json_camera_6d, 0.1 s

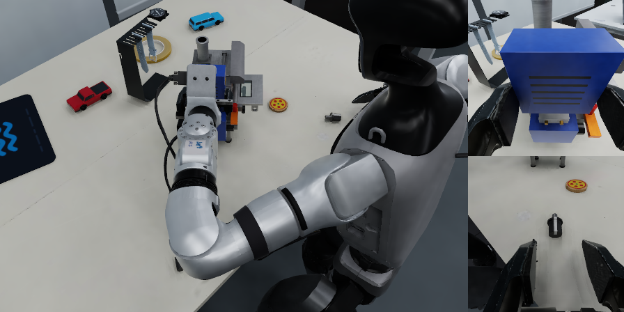R 297 -112 939, -92 26 28, -3 -79 62, 44. L -50 -126 760, 4 -61 79, 100 3 -2, 67. Camera 711, 0 -61 -79
{"right": {"position": [0.297, -0.112, 0.939], "rotation": [-0.381, -0.562, -0.734, -0.029, -0.786, 0.617], "gripper": 0.044}, "left": {"position": [-0.050, -0.126, 0.760], "rotation": [0.014, -0.793, -0.608, 0.999, 0.034, -0.022], "gripper": 0.067}}

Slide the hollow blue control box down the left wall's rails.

{"right": {"position": [0.297, -0.112, 0.939], "rotation": [-0.382, -0.563, -0.733, -0.027, -0.786, 0.618], "gripper": 0.045}, "left": {"position": [-0.051, -0.122, 0.766], "rotation": [0.014, -0.792, -0.611, 0.999, 0.032, -0.019], "gripper": 0.026}}
